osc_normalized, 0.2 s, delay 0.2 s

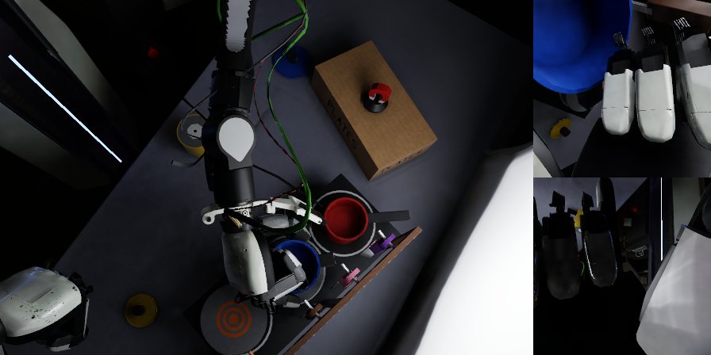R 320 -284 202, -43 -31 -85, -1 -94 35, 90, tips 39 129 71, 43 9 79, 22 74 7, 36 73 -8, 46 74 -26. L 550 -4 138, 23 11 -97, 45 -89 1, 78, tips 45 -119 68, 44 -15 73, 24 -71 8, 36 -69 -6, 50 -67 -21. Camera 542 -80 833, -16 23 -96, 82 58 0

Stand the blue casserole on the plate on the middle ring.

[0.000, 0.000, 0.000, 0.000, 0.000, 0.000, -1.00, 0.000, 0.000, 0.000, 0.000, 0.000, 0.000, 0.000, 0.000, 0.000, 0.000, 0.000, 0.000, 0.000, 0.000, 0.000, -0.007, -0.002, -0.004, -0.005, 0.008, 0.002, 0.29, 0.000, 0.000, 0.000, 0.000, 0.000, 0.000, 0.000, 0.000, 0.000, 0.000, 0.000, 0.000, 0.000, 0.000, 0.000]
